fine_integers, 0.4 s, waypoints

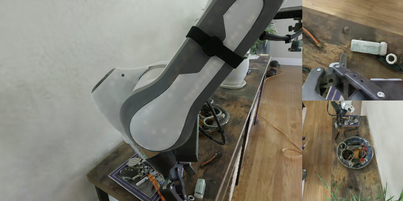R 490 130 15, -44 -26 -86, -34 94 -11, 86. Camera 370 433 421, 54 -72 -43, -82 -57 -7
49030,13026,1492,4134,-26007,2635,8562

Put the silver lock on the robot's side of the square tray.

47963,12954,9287,4297,-26567,2343,8508
